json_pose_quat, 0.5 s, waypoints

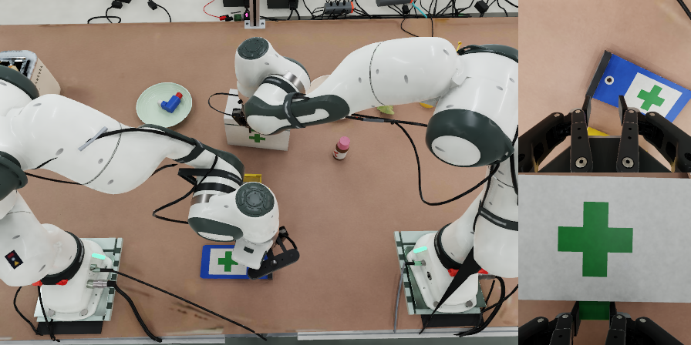R 372 3 141, 6 -2 -100, -14 -99 1, 33. L 2 -7 114, -3 -5 -100, -38 93 -3, 40. Camera -231 7 1070, 44 -1 -90, -3 -100 0
{"right": {"position": [0.372, 0.003, 0.141], "rotation": [0.006, 0.997, -0.070, 0.029], "gripper": 0.033}, "left": {"position": [0.002, -0.007, 0.114], "rotation": [0.017, 0.191, -0.981, 0.020], "gripper": 0.040}}

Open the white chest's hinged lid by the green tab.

{"right": {"position": [0.394, -0.001, 0.196], "rotation": [0.002, 0.996, -0.072, 0.050], "gripper": 0.000}, "left": {"position": [0.017, 0.022, 0.155], "rotation": [0.007, 0.410, -0.912, 0.011]}}
